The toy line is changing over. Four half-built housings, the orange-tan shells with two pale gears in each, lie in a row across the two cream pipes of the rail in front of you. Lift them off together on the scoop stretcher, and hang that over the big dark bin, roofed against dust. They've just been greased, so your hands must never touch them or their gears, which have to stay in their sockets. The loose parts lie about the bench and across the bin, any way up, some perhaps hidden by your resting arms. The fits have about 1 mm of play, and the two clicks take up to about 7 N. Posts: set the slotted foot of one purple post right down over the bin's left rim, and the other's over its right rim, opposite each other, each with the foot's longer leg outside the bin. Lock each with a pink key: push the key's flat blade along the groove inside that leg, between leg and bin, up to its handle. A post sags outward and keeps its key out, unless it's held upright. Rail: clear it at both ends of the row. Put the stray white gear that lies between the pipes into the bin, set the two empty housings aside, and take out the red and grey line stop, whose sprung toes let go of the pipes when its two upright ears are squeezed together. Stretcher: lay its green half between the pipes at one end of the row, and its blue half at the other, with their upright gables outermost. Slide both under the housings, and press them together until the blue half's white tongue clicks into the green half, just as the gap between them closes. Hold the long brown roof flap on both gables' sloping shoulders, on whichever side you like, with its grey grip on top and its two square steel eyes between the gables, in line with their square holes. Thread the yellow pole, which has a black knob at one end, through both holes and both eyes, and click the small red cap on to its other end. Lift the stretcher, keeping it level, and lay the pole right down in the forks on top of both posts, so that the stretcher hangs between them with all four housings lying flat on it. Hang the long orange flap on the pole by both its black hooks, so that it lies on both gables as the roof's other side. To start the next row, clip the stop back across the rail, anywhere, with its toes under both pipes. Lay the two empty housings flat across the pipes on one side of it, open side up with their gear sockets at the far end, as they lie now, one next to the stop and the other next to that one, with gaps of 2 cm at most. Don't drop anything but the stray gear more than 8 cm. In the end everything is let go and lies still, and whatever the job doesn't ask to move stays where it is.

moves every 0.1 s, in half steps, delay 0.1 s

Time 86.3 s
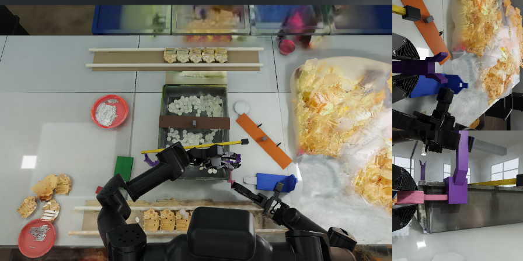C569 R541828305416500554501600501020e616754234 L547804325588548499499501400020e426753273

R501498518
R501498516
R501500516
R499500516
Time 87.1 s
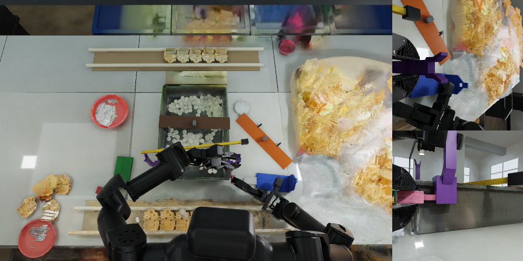C569 R541828311416500554501600501020e615755237 L547804325588548499499501400020e426753273

R499498516
R499498516
R501500516
R501500516
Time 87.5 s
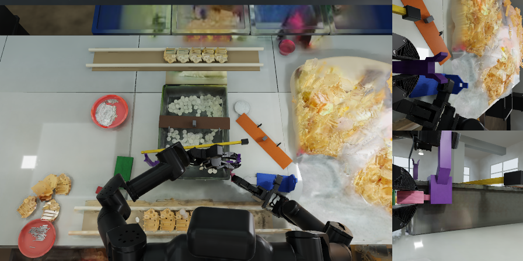C569 R541828313416500554501600501020e614755239 L547804325588548499499501400020e426753273

R499500516
R499500516
R501500516
R501500512
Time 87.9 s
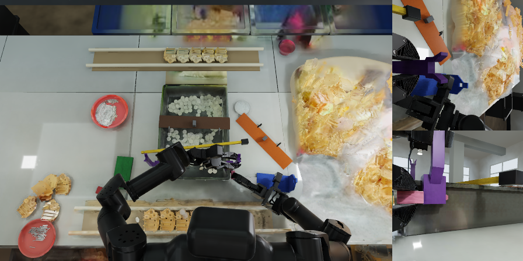C569 R541828316416500554501600501020e613756241 L547804325588548499499501400020e426753273

R500500508
R500500508
R500500506
R500500506
R500500506
R500500506
R500500506
R500500506
R500498504500500500514 L500500500500500500523
R500498504500500500512 L502500500500500500523
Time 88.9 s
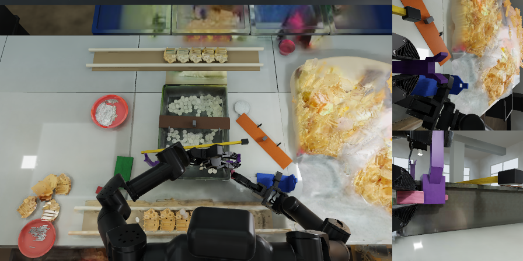C569 R541828317415500553501600501020e613756241 L547804326588548500499501400020e426753273

R500498504500502500510 L502498500500500500520
L502492504500500498509
R498500472 L478486503
R497502450 L452484503
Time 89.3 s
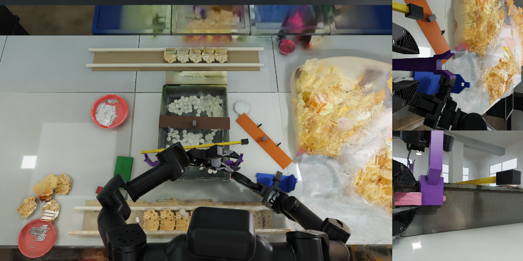C569 R541828317416500554501600502030e613756240 L546805325588548499499500400041e425753273

R496504428 L434492498500494504500
R496502422 L433498486496490506500
R498502430 L445498481496492504500
R497498446496502496500 L445506479494490506500
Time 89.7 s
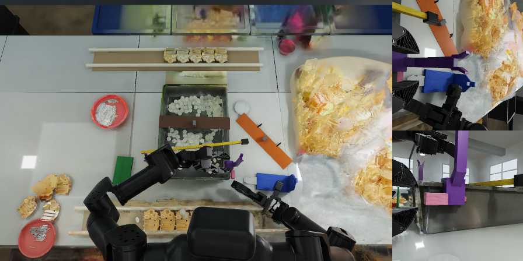C569 R540828305416500554501600501030e616754233 L534804323586550502503498400042e416750268

R494492456492504492500 L440512471495488510500
R492488458490506493500 L436514465493486512500e455490452
R494490472494504496500 L461506478494490506500e474496465
R496488492492508494500 L463506478496490506500
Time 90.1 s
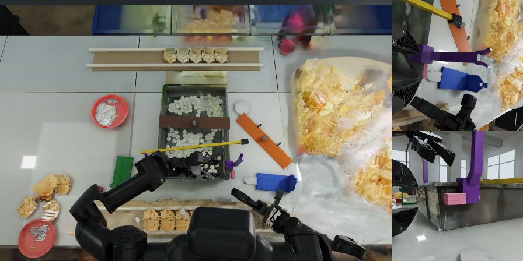C569 R539827296418507556506600496030e621749226 L522807318582557506511494401042e407747261

R497486512487512489500 L449510475495488510500
R493480510485512489500 L434516466493488514500
R494484504490508495500e511484479 L459508480496492508500
R496486502490508495500e509484479 L461508478496494508500
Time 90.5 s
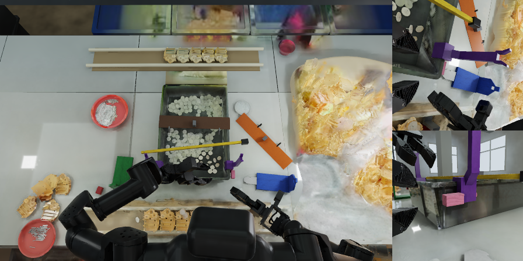C569 R538825298423518561512598487030e625745223 L512809312577563510519492402042e400743255

R498490504485512491500 L448510473495490512500
R496484504483514491500 L434516468493488516500
R496486500490508495500 L461508478496494508500e483486473
R498488498490508495500 L461508478496494508500e483486473
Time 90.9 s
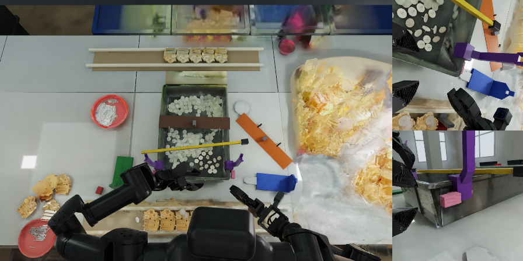C569 R538824299429529565517596477030e627741220 L502812307571569512526490404042e395738251

R502492500483512491500 L448512473495490512500
R498486498482512493500 L434516468495490516500
R498488498490508497500 L459508480497494510500
R500490496488508495500 L461508478497494510500
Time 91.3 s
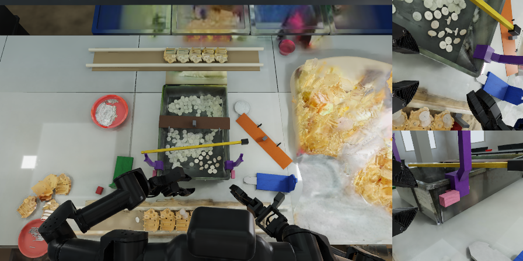C569 R538822300436539566520592465030e629739218 L492815302564576513533489406042e391733246

R502496492482510493500 L448510473497492514500
R500488492482512493500 L434516466493492518500
R500492494490508495500 L461508478497496510500
R500492492488508497500 L461508480497496510500
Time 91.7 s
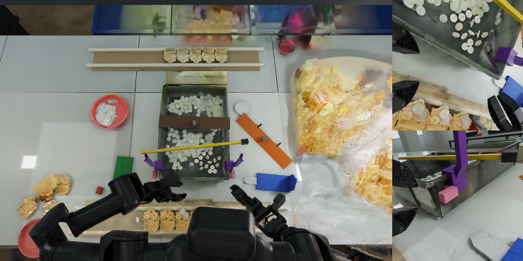C569 R539822299443550566522586454030e629737216 L482818296556582514538489408042e387727244

R503496490482512495500 L448512473497494514500
R501490490482512495500 L434516470495494518500
R500492492488508497500 L459508478497498510500
R501494490488508497500 L459508480497498510500
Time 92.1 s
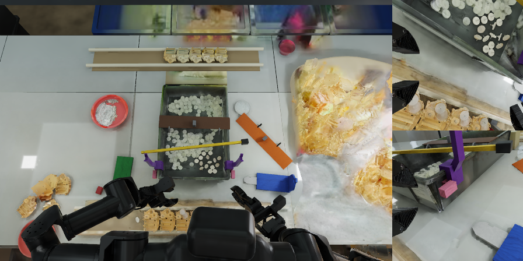C569 R540821297450559564522579443030e629736215 L472820291547587513543490410042e384722242

R503498486482510495500 L448512473495496514500e491480488
R503494484480512497500 L436516465495496520500
R499494490488508499500 L461508478497496512500
R501496488486506499500 L461508478497498510500
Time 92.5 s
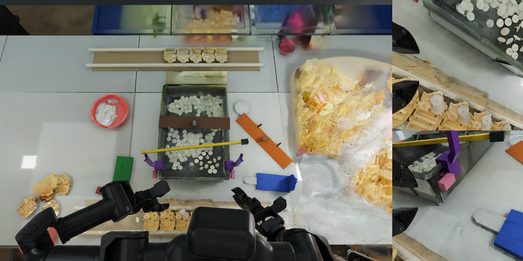C569 R541821295457568559520571433030e629737214 L462823285537592511546492411042e383717240

R505498482480508497500 L447512475497498516500
R507494482480512495500e489508485 L436516467495498520500
R501496488488508497500e489508485 L463510474495498512500
R501498486486508499500 L461510476497500512500
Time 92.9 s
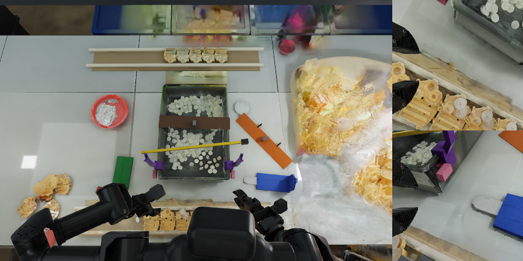C569 R542821292462576553518562423030e628738213 L451825280527596509548495412042e382714239

R509500479480508497500 L446514471495500516500
R507496478480510499500 L434516462493500518500
R503496488488506499500 L461510476497500510500
R505498484486506499500 L457512476497500512500
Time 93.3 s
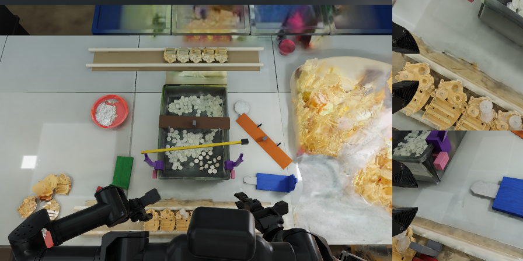C569 R544821288467583545515551415030e626739212 L442828275518598506548496413042e381711239

R509500475478510499500 L444514471495502518500
R509500473478510499500 L438516467493502520500
R512500467474510497500 L444514469495502516500
R516502457468512498500 L444514469495502516500
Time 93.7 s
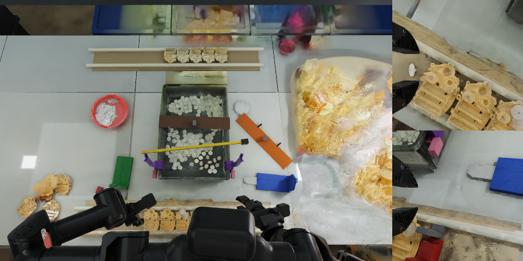C569 R546822282471590533510537408030e625740211 L431831269506600502548499412042e381710238

R507498476482508501500 L463510478497500512500
R509500477484506501500e494504492 L488504493
R514504465476508499500e492506492
R514504465478508499500
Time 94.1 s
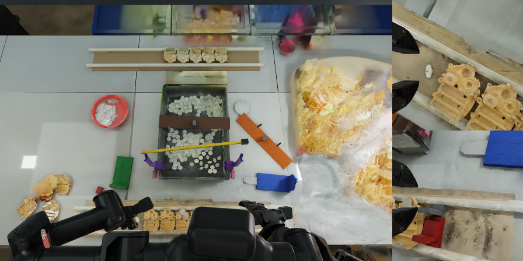C569 R549823275473595518505520402030e624742211 L425832266499600501547501412042e381709238

R509502473484506501500
R509502479486504501500
R509502481488504499500
R507502486492502498500
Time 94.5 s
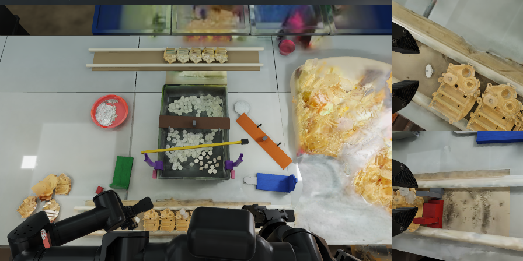C569 R551824269474596508501508400030e624742211 L425832266499600501547501412042e381709238

R503500488494502500500
R503500488494502500500
R505502490494502500500
R503502488492502500500
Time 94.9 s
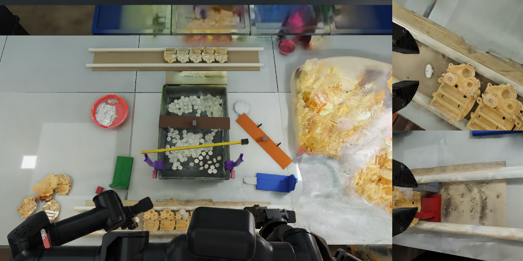C569 R552824267474597504499504400030e624742211 L425832266499600501547501412042e381709238

R505500488494502500500
R504500494
hold
hold
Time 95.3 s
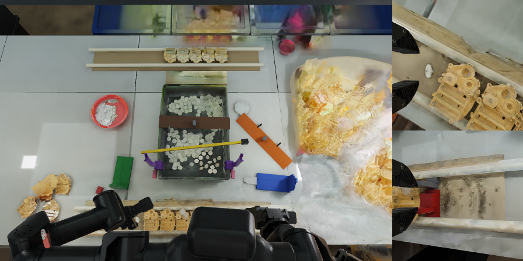C569 R553824266474597501498501400030e624742211 L425832266499600501547501412042e381709238

hold
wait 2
R494518500500500500540 L512518499
R490530501500498500540 L520532499500502498500
R490534501498498500535 L522534495
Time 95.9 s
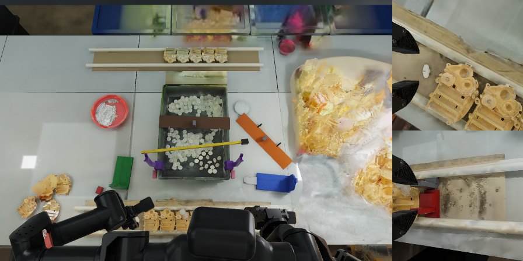C569 R552826266474597501498501400048e623742211 L426834266500600501547501412042e381712238

R494520500500500500517 L508520496
R494518500500500500507 L504518498
R494520498 L498520500
R494522500 L498520498
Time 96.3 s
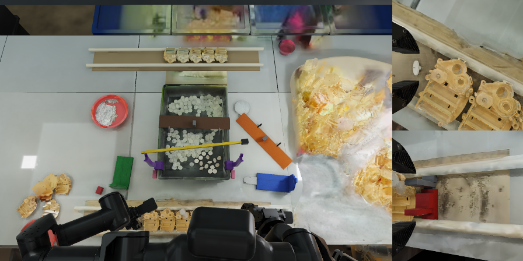C569 R551831266474596501499501400074e621745211 L429839266500600501547501412042e383718237

R496518500 L498514498
R496514498 L500512498
R496512498 L500512498
R496512498 L500512500
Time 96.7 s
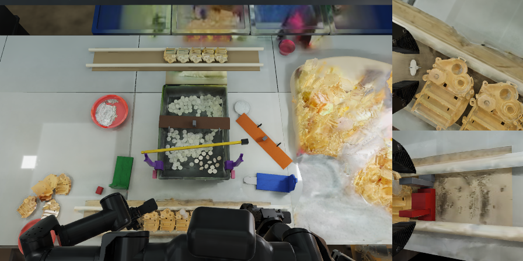C569 R550834266474597501499500400074e620746211 L428842266500600501547501412042e383720237

R496512500 L500510500
R496512500 L500510500
R496508500 L500506500
hold
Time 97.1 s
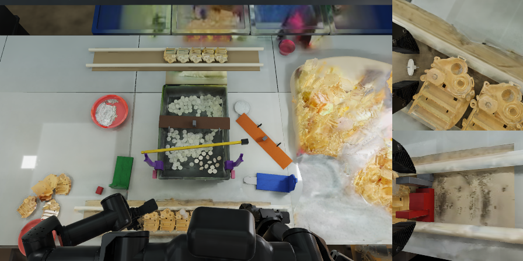C569 R549836266474597501499500400074e619747211 L428844265500600501547500412042e384721237

hold
hold
R500498498500500500460 L500498502500500500460
R500496500500500500460 L500498500500500500460
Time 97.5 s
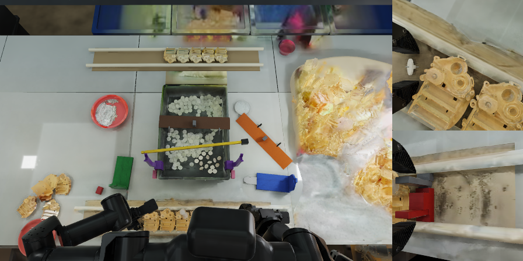C569 R549836266474597501499500400070e619747211 L428844265500600501547500412037e384722236

R500496500500500500460 L498500502500500500468
R502500500500500500460 L498500502500500502478
R502500500500500500460 L498500502500500502478
R502500500500500500460 L502500502500500500478
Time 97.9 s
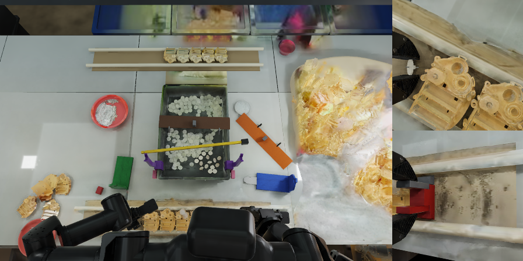C569 R549835266473596500499500400048e619747211 L428844265500600500547500412023e384721237

R506476500500500500460 L502476502
R512452501 L502452502
R516450529502496500490 L507440520500498498490
R517458551502490500490 L520440529500494494490
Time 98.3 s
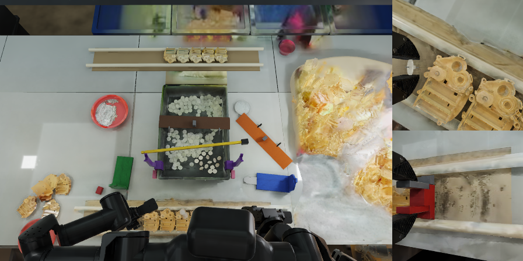C569 R551830266474596500499499400048e621745212 L429839265501600499547499412023e383718237

R515470553502492500490 L518456531502494496490
R513486559504492500490 L520464535500496496490
R514500567502488500490 L530464536498494494490
R520504581502486498490 L541460548500492492490
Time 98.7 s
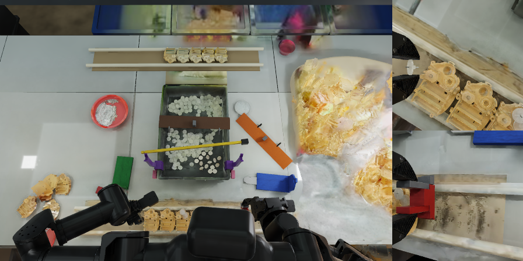C569 R553826275473596498507499400048e624745218 L434830270505600497551495414023e382716239

R517500561502492498490 L526474537500496494490
R515500559502492500490 L526476539500498494490
R511502563500488502490 L532472538498496494490
R521502583504488500490 L543466550498494492490
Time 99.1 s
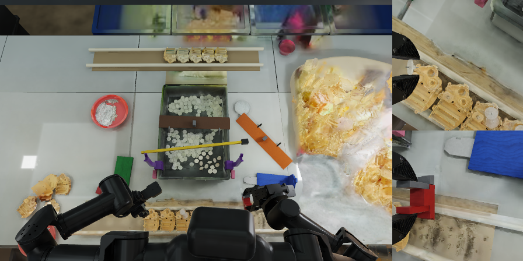C569 R556826287474596495515499401048e624746227 L441824277510599496554491416023e384720242

R515500559504492500490 L526476537
R513500555502492498490e505494550 L526478539500498496490
R513502561500488500490e503494560 L534478538498500496490
R520500581502486498490 L545472552500500494490
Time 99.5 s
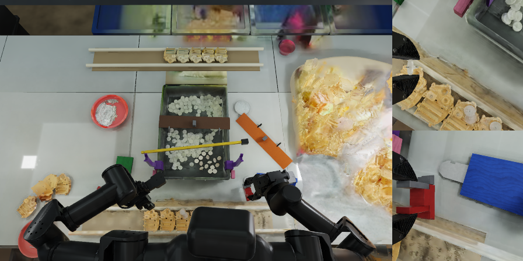C569 R558827299474596494522500403048e623747236 L447819284514599494555487417023e387726247

R515500557500492498490 L528480537e514504541
R509502556500492500490 L528484537500500498490e515500547
R511504561500488500490e495492554 L528486541496502500490
R518502577502488500490e493488564 L545482550498504496490
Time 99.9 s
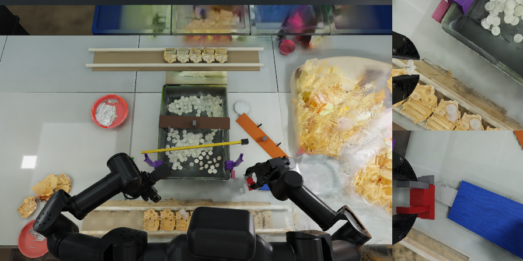C569 R561828311475596492530500405048e622747245 L455815291517598493554484418023e391729255

R515498557502492500490 L528488537
R513500553500492500490 L526492535
R511504559500488500490 L534494538498504502490e530488566
R516502577502488500490 L545490550500506502490e538486576
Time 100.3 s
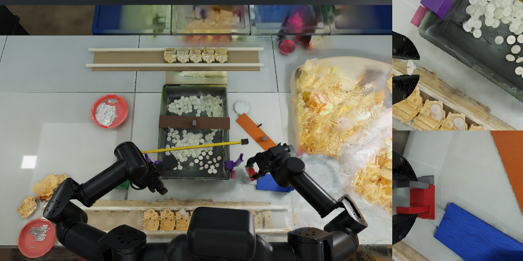C569 R564828322475596490537500407048e620745255 L462813299519598491553483417023e396731265

R511500555500492500490e489482553 L526494537
R511502553500492500490e487480555 L530498536500504506490
R517506563500488498490 L540502544500506508490
R518506573502488498490 L551500551502506506490
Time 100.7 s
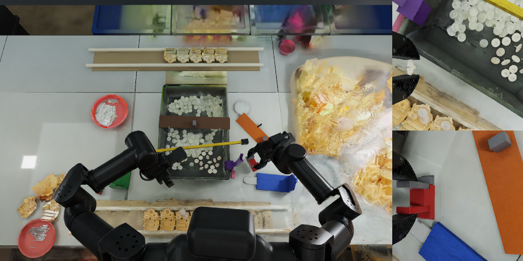C569 R567829334476596488544500410048e616744265 L470812307516598491551484415023e404729277

R509520550502492500490 L543506552504504508490
R505536526 L545512552505506512490
R505546510 L547512548505506512490e569484556
R502526506 L540514544507504512490
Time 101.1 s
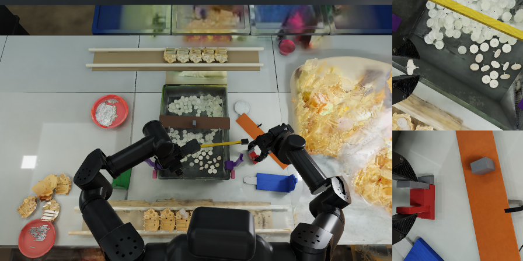C569 R569834342477597488548501413048e610743274 L480814317511599494548489413023e416729289

R500506502e499490512 L530516540507502512490
Re505488510 L530516530505502510490
L521512525504502508490e540478528
L511506513e521468523
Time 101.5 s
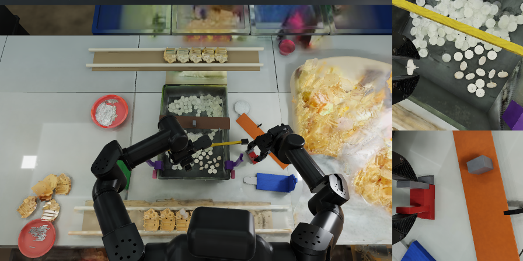C569 R569836343477597488548501412048e608743275 L488816325505600498548496412023e428728295

L501510514502502506490
L501516510
L506516506500502504490
L504512506e513478513
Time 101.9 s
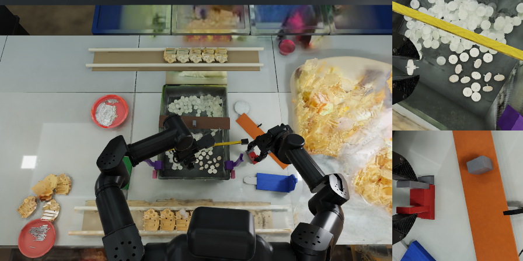C569 R569836343477597488548501412048e609742275 L489819327502600499547498412023e431724298

L506510504e511470515
L496508508502502504490
L498510504
L502510502502500504490
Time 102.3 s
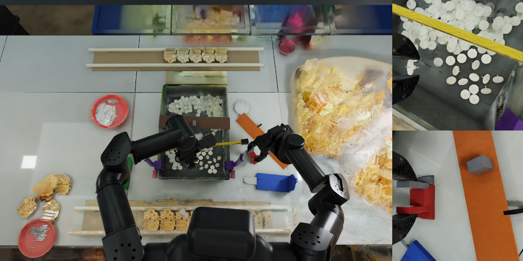C569 R569836343477597488548501413048e609742275 L490821329501600500547499412023e434721301

L502508502e511480511
L502506498e507478510
L492500504
L496500502
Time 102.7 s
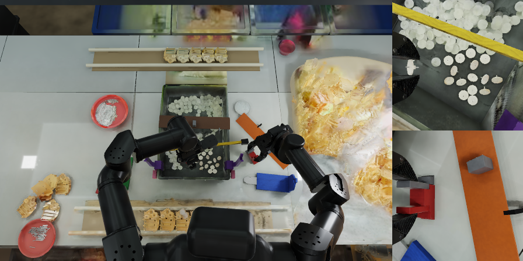C569 R569836343477597488548501413048e609742275 L491822329500600500547500412023e435719302

hold
hold
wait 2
R500500500500498500526 L498500500500500500518
R500500500500498500526 L498500498500500500518
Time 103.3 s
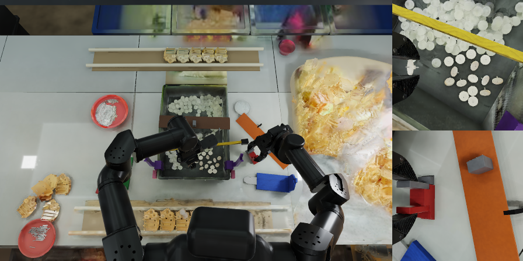C569 R569836343477597488549501413048e609742275 L491822329500600501547501412023e435719302

R500500502500500500523 L498500498500500500516
R500500502500500500509 L498500500500500500507
hold
hold
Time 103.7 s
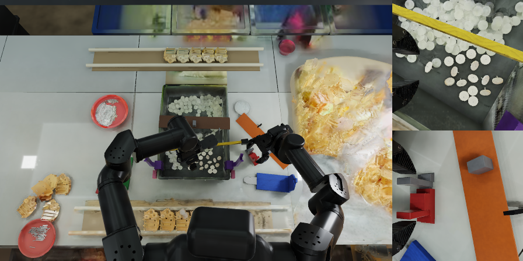C569 R569836343477597488549501413072e608742276 L491822329500600501547501412039e435719302

hold
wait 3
R510480505 L496476498500504500500
R519462511 L490452497
R521448519 L469456486500514500500
